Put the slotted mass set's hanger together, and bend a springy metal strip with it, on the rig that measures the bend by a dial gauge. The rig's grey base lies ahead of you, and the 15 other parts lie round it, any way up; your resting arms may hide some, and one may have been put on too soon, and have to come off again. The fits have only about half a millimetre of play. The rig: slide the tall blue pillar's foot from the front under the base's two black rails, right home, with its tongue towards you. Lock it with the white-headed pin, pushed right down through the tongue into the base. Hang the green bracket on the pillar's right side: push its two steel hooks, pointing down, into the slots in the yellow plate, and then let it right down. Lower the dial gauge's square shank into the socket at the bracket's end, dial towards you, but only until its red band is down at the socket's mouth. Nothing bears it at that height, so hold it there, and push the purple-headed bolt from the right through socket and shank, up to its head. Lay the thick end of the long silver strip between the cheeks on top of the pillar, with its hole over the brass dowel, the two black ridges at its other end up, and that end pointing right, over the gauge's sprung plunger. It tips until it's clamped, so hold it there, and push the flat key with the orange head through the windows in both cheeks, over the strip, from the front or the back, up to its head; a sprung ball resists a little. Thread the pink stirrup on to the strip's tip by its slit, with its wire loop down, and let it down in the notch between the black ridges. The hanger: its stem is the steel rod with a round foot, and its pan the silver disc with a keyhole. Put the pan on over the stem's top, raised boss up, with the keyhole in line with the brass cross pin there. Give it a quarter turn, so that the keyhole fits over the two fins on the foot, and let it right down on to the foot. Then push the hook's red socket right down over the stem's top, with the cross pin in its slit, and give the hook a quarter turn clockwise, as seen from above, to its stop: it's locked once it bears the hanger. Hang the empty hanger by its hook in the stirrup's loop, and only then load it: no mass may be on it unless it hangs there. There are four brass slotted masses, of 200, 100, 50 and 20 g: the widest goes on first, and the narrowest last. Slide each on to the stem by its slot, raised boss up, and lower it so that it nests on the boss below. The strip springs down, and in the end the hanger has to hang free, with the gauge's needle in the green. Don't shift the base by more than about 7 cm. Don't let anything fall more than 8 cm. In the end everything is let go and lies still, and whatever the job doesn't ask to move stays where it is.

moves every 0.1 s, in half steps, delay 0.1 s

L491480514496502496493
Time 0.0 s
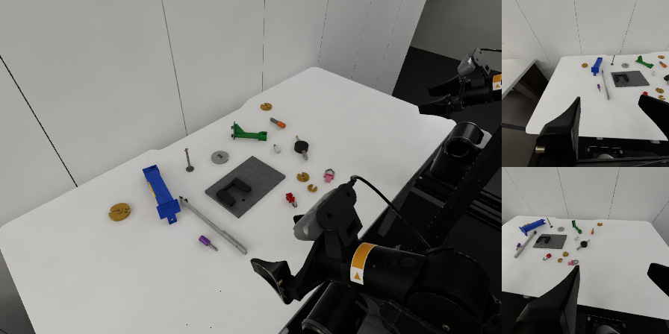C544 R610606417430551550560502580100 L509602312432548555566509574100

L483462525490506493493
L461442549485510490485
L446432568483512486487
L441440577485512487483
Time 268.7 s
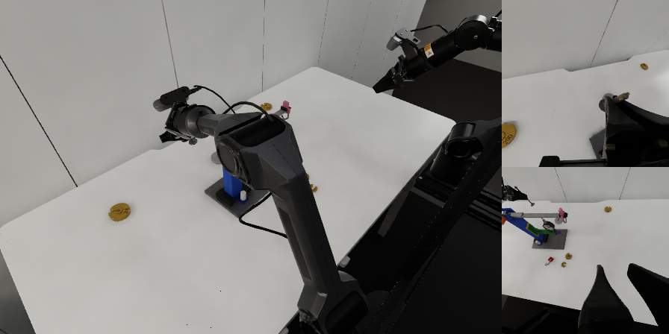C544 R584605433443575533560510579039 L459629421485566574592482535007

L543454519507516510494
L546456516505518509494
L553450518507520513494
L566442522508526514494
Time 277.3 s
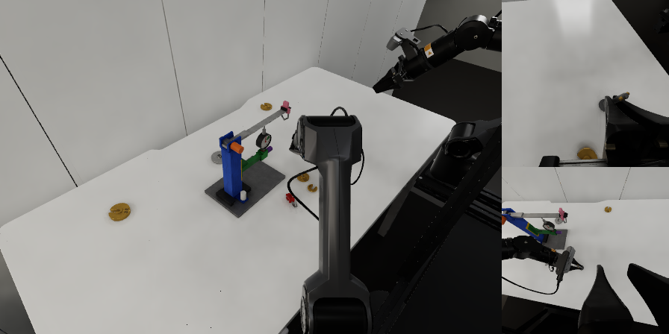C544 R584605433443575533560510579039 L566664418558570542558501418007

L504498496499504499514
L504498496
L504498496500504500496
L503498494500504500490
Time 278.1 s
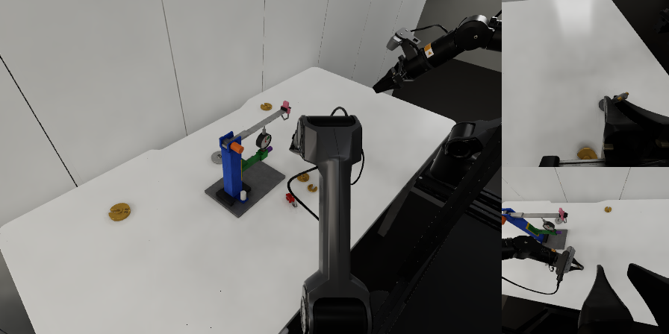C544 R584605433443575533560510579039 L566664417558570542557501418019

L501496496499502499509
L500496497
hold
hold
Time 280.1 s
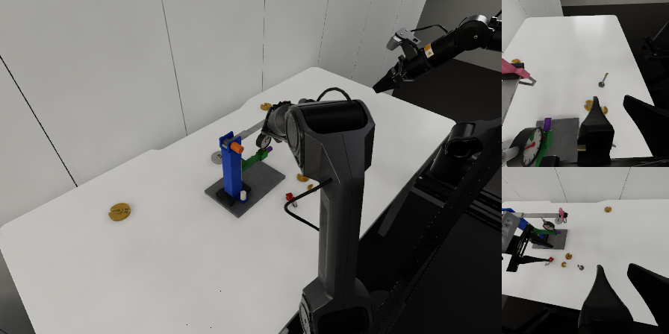C544 R584605433443575533560510579039 L541633405548569554573502432053

L424440487507448499517
L425440483509448497512
L425442480509448495508
L427442476510448493500
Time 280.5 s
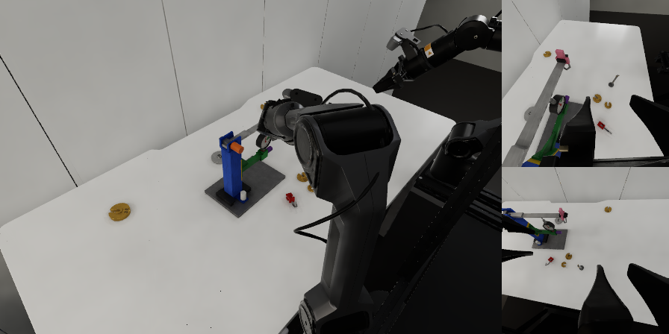C544 R584605433443575533560510579039 L530622402533566568589503454071

L425444477511450492500
L424444479513450493500
L424450504513454493500
L423454527513460493500
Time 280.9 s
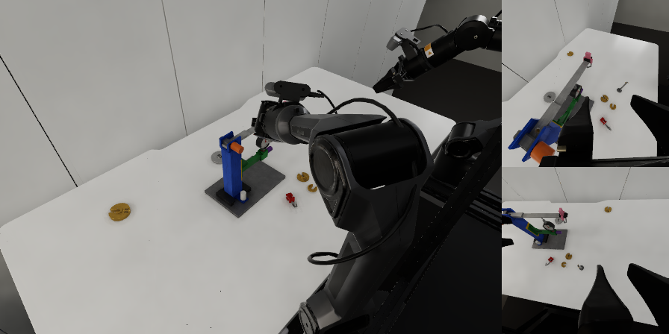C544 R584605433443575533560510579039 L520613398517560578597501477072

L430462537511466495500
L433466551511472495500
L432476562509476495500
L431482569509480495500
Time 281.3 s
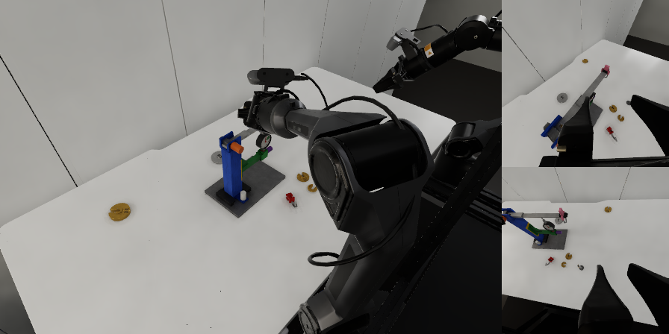C544 R584605433443575533560510579039 L511606406508555583600499491072

L448490550506484497500
L448494550504486499500
L444492557506484497500
L432490568507482496500
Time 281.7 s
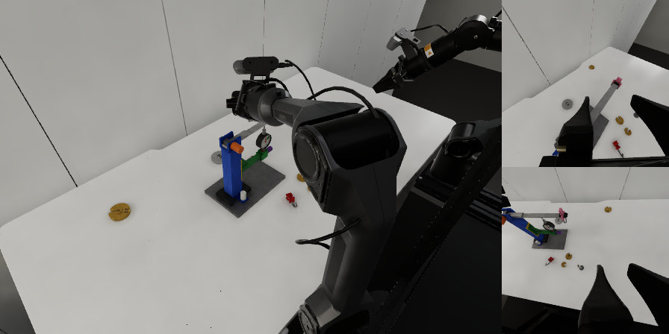C544 R584605433443575533560510579039 L504603415504552586600496498072

L447496549506486497500
L445498550506486497500
L440498555507484499500
L429496565509482497500
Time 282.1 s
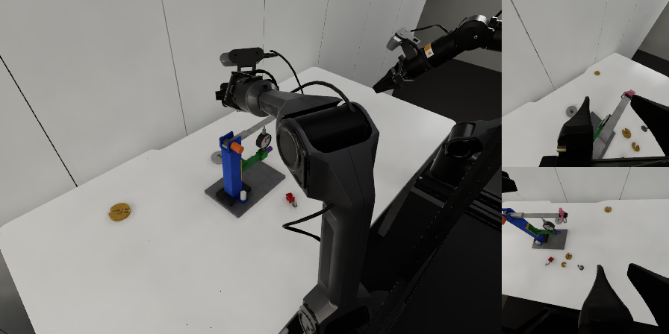C544 R584605433443575533560510579039 L496602424501549587600493503072

L444500546507486499500
L441502546507486499500
L435502551509484497500
L425500561511480495500
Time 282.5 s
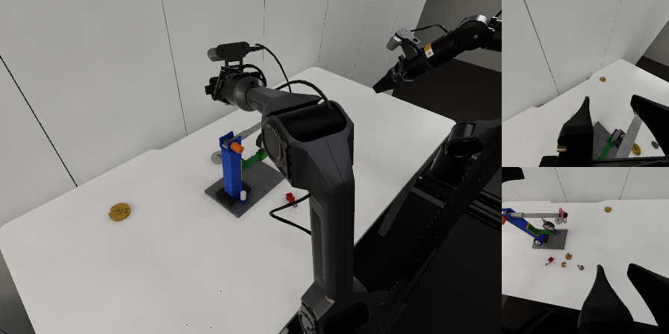C544 R584605433443575533560510579039 L488602432497545589599491508072

L441502543509484497500
L438506540509484497500
L430506545510484499500
L418506554513482496500
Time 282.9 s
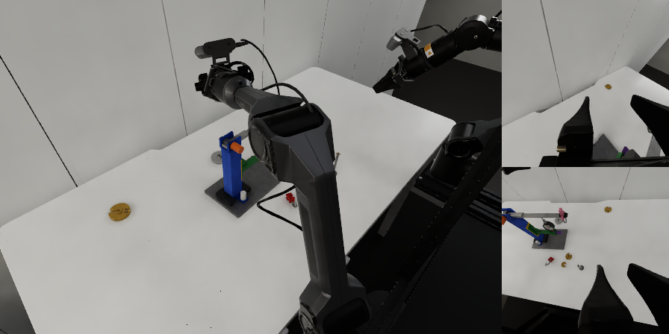C544 R584605433443575533560510579039 L480602440492541591598487514072

L436508537509484497500
L436514534509484497500
L429518538509484497500
L417522544511482497500
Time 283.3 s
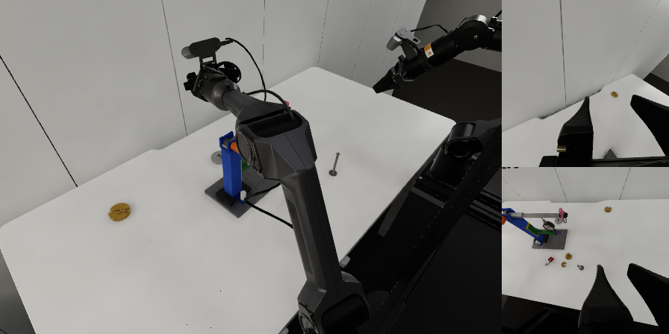C544 R584605433443575533560510579039 L471603447488537592597483520072

L426548533504488501500
L439570523497496506500
L453576515493502507500
L474582502486510511500
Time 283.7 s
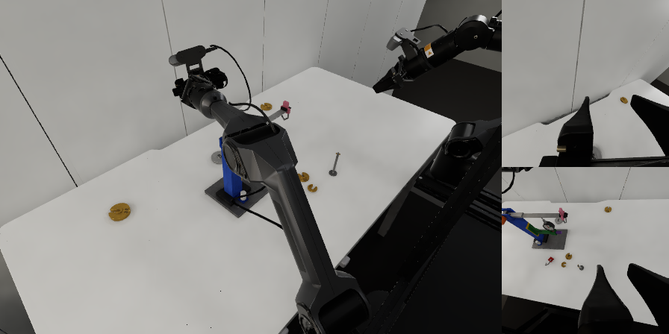C544 R584605433443575533560510579039 L461613452485537592596483523072

L492586491480518514500
L500574489480518514500
L506576483480522514500
L509578480480524514500
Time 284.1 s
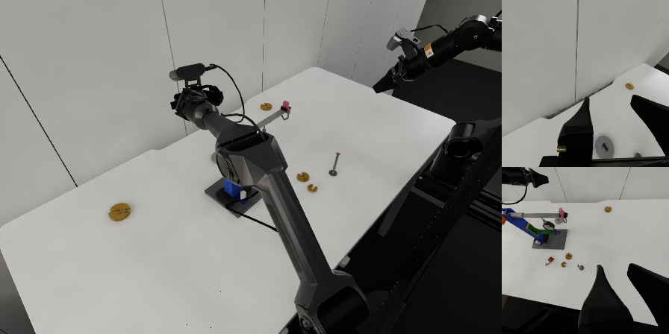C544 R584605433443575533560510579039 L462626449492546588598490514072

L507570482483522514500
L510580476481522512500
L513586471479524512500
L512580472481522510500
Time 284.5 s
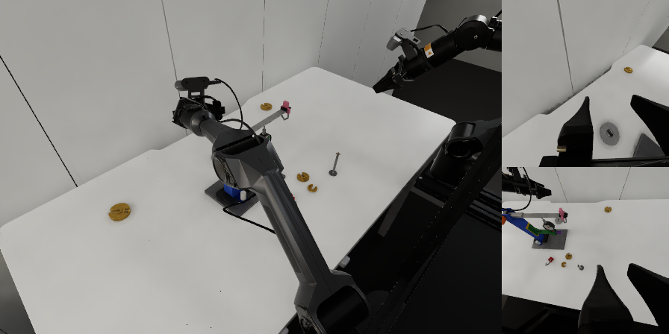C544 R584605433443575533560510579039 L464636445501554584600497501072

L513582468481524510500
L515584464481528510500
L515576466483526508500
L518576464484526507500
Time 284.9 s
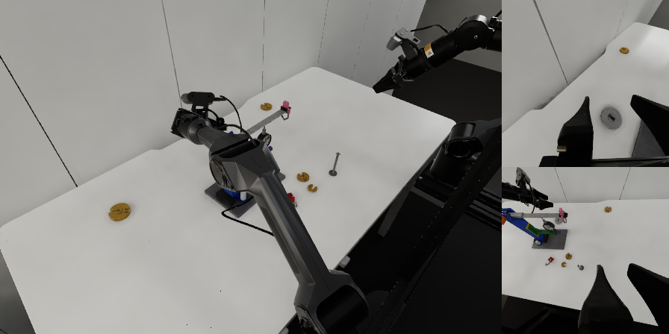C544 R584605433443575533560510579039 L467647440510562577599501486072

L518572464484524504500
L515566466487524504500
L510554473490518504500
L507546479493512501500
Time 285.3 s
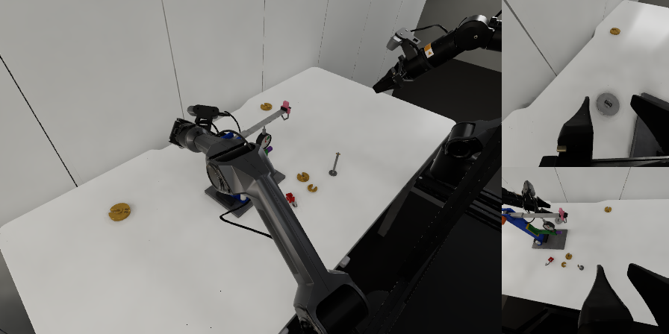C544 R584605433443575533560510579039 L470656435519568571596501473072

L506542483496508501500
L505540485496506501500
L504536487
L503530492499504499500
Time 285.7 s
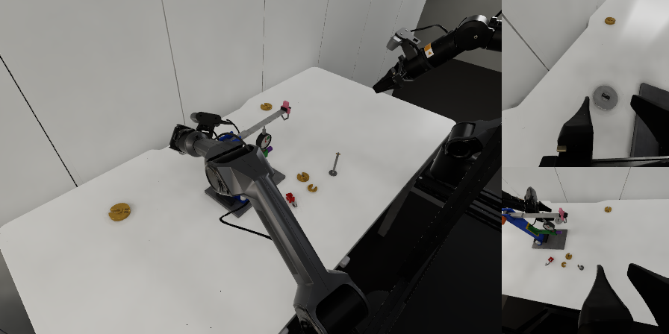C544 R584605433443575533560510579039 L472660432522570568595501469072

L500528494
L500528497
L500528497
L500524497
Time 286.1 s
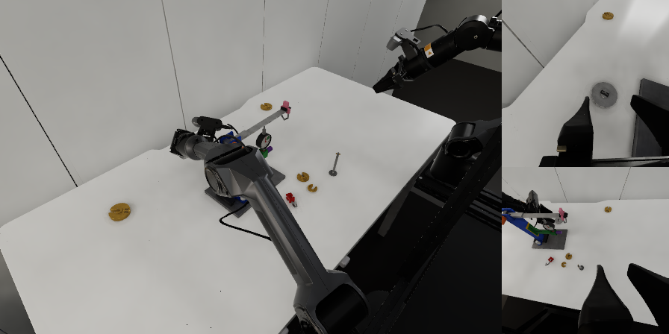C544 R584605433443575533560510579039 L473663431523570567594500467072

L499520499
L494516500
L494514503
L493514501
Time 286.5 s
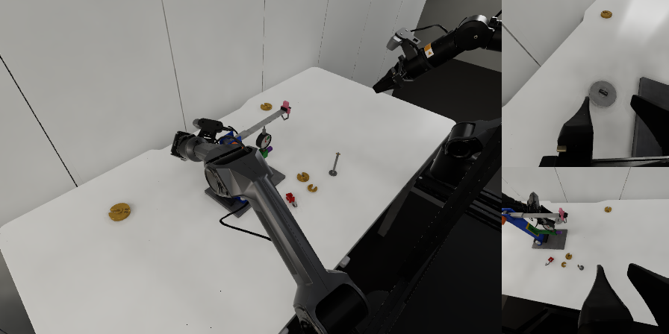C544 R584605433443575533560510579039 L473664431524570567594499466072

L496510501
L496504501
L496500501
hold
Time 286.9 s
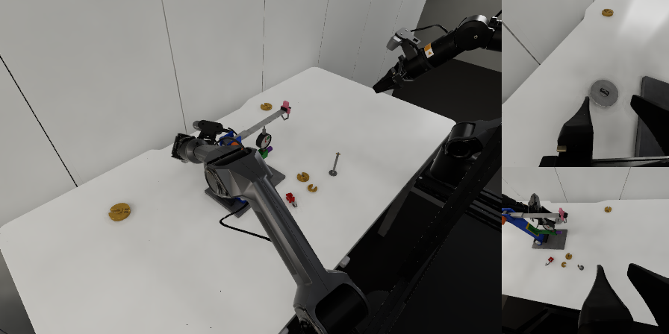C544 R584605433443575533560510579039 L473666431524570568594500467072

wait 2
L504512510499498501500
L507520519
L508524523
L511520523
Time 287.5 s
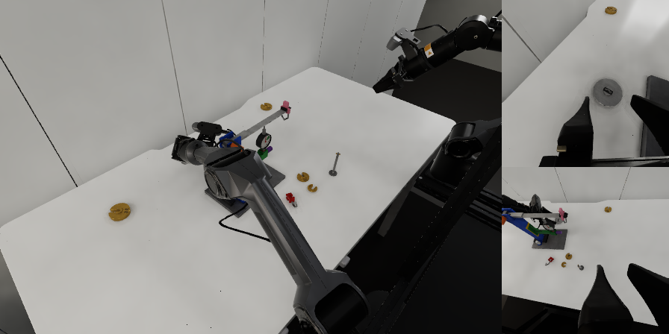C544 R584605433443575533560510579039 L472669432522570568595500469072

L515514522
L514508520
L512506519
L511504514
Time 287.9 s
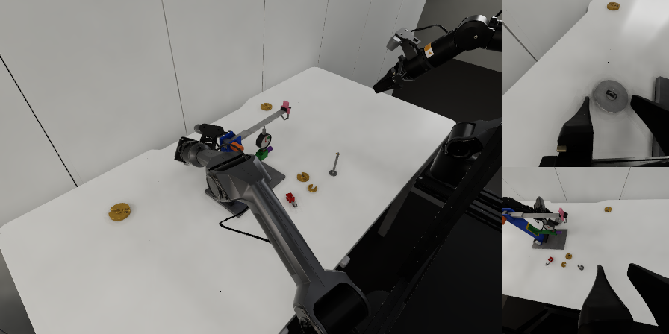C544 R584605433443575533560510579039 L473671435522570568595500469072

L512504513
L511502512
L510500510501502501495
L508498509501502501495
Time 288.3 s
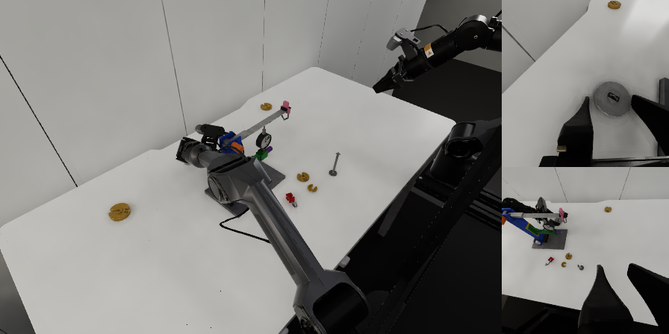C544 R584605433443575533560510579039 L473673435522570568595500469070

L510498507501502501492
L510496507500502500494
L510496507500502500493
L507498507
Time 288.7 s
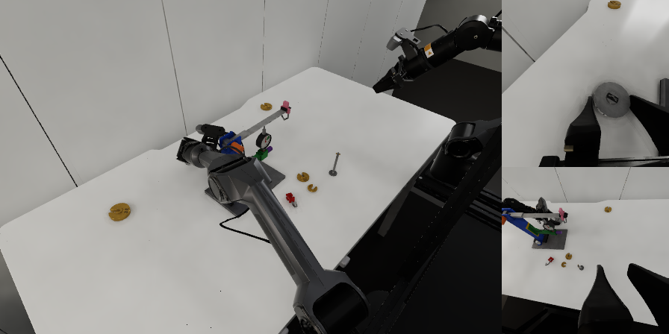C544 R584605433443575533560510579039 L474672436522570568595500469060

L506498503500502500494
L503500500500500500495
L500498500500500500492
L500498500500500500492
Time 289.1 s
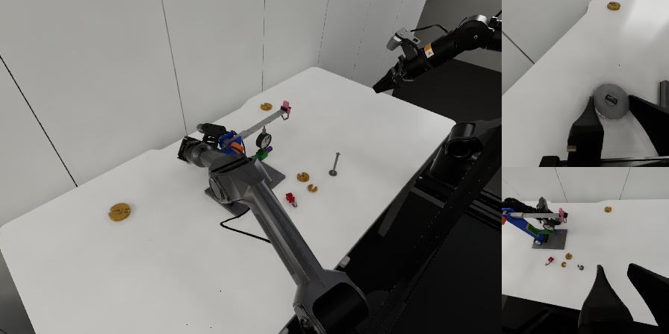C544 R584605433443575533560510579039 L474672437522570568595501469059

L503500500500500500460
L503500500500500500460
L501500499500500500460
hold
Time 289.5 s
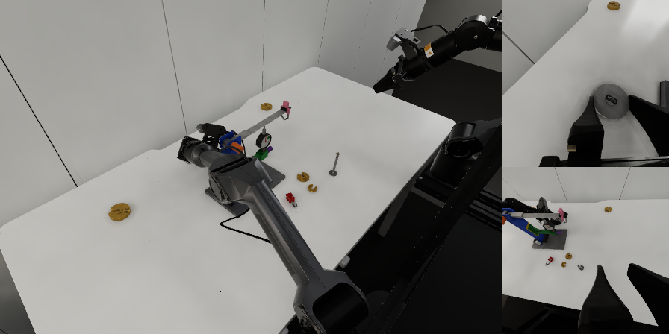C544 R584605433443575533560510579039 L474672437522570568595501469059

hold
hold
hold
L496478490
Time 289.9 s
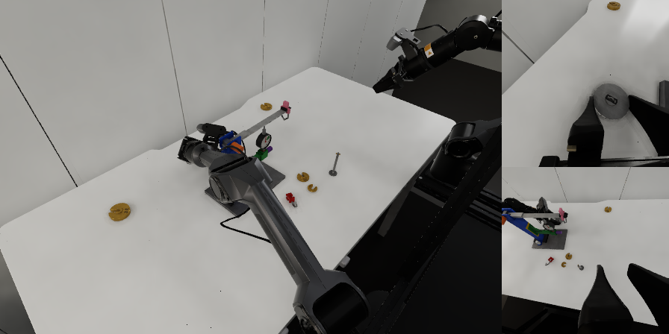C544 R584605433443575533560510579039 L474672437522570568595500469059

L489454480
L469418482505500511490
L448384495512498521490
L423370507519496534490
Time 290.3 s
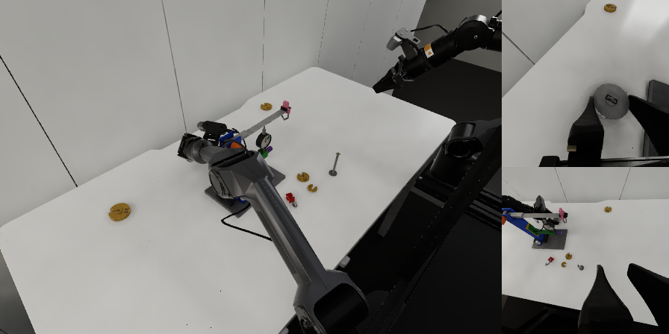C544 R584605433443575533560510579039 L473664434521570568595503468059

L413370514523496541490
L399388505518490544490
L390398495513484546490
L393434473502478537490
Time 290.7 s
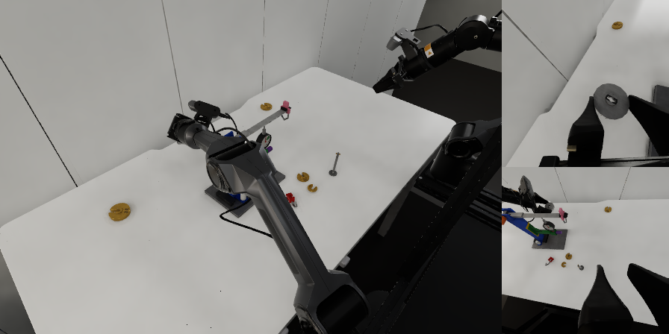C544 R584605433443575533560510579039 L461649436505567574592526470059

L400466454495472527490
L411490445491470520490
L419506436490470515490
L423508432488472514490
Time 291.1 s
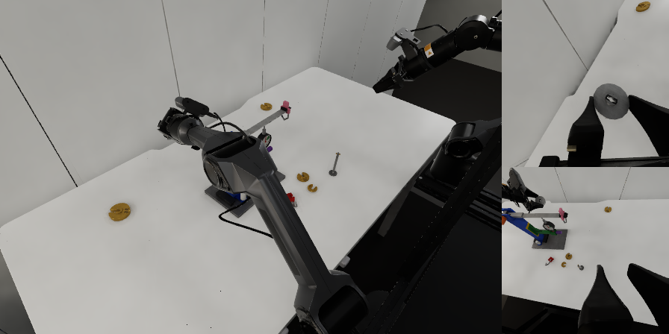C544 R584605433443575533560510579039 L449648428487571569591536480059

L425506431488472514490
L440496452494478511490
L443492449496480513490
L443494441496478513490
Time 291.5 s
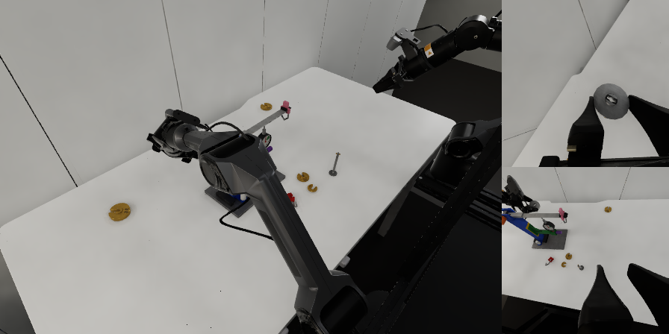C544 R584605433443575533560510579039 L442652418477575561591539487059

L436496428493476515490
L446492447497480514490
L449490444497482514490
L450490437497482514490
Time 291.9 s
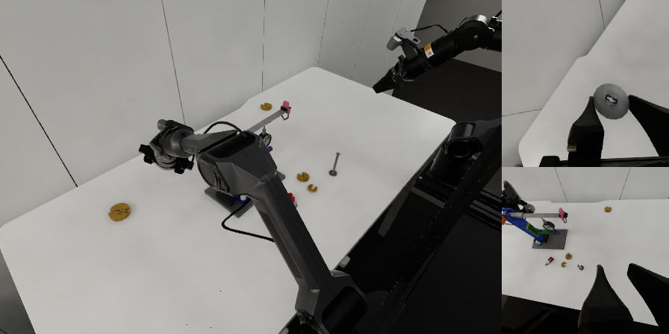C544 R584605433443575533560510579039 L436655408468578554590542493059

L446490424495480515490
L453486443498484516490
L459486440498486516490
L463486433500486517490
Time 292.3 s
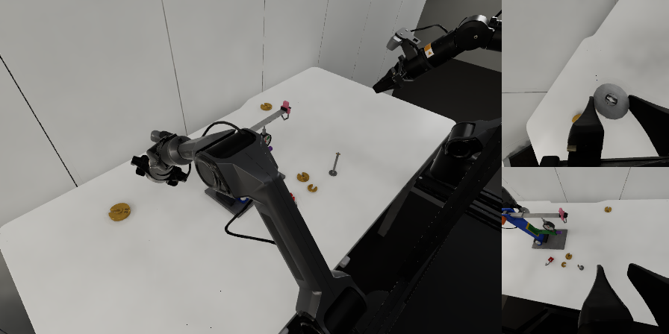C544 R584605433443575533560510579039 L432657397460578548588547497059

L463488422500484517490
L464484443501488516490
L474484442503490514490
L484484435504492513490
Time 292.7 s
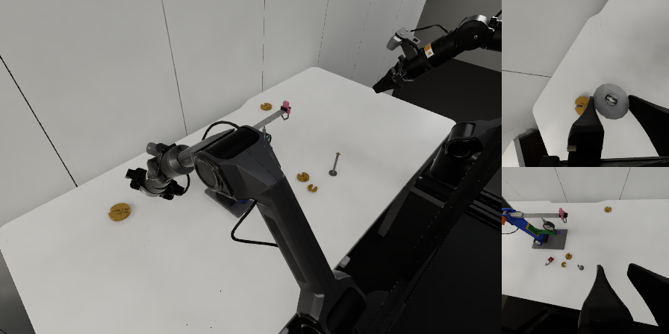C544 R584605433443575533560510579039 L430658386453578542586552500059

L489486422504494513490
L485484445504494513490
L498486449507498510490
L512486446508502509490
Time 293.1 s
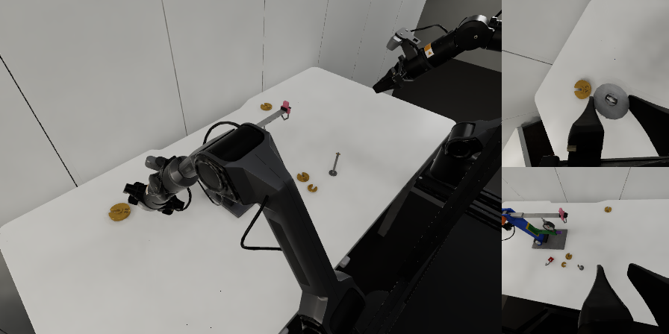C544 R584605433443575533560510579039 L431659375450576541584554502059

L525490437508502506490
L514488456510502504490
L523490464511504500490
L536492465513504496490
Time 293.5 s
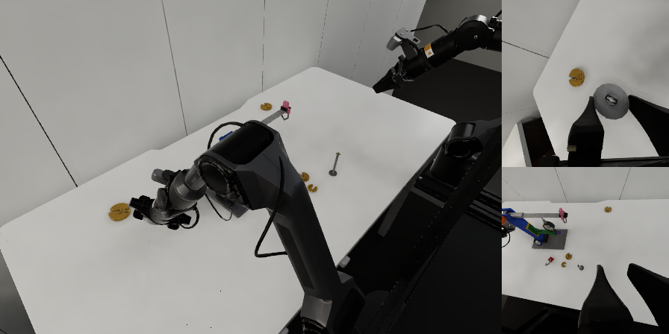C544 R584605433443575533560510579039 L437660365451576543584554501059

L550494460514506495490
L534492472511506497490
L540492478511506495490
L549492478513506490490
